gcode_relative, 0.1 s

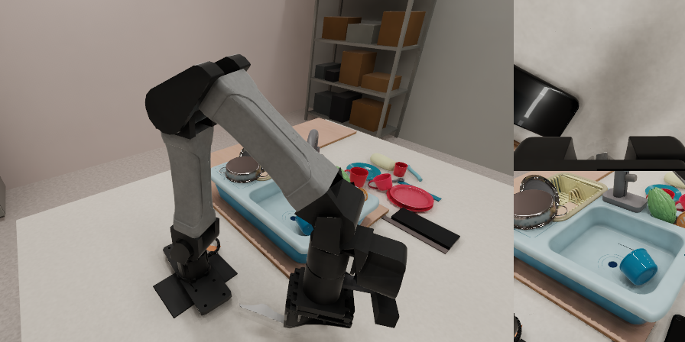R 81 -207 38, -4 -1 -100, -76 -65 3, 13. Camera -133 -405 508, 51 69 -51, 80 -59 0

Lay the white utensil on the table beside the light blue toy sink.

G91 G1 X-0.3 Y1.2 Z-2.5 A0.4 B0.1 C-0.1 S0.0
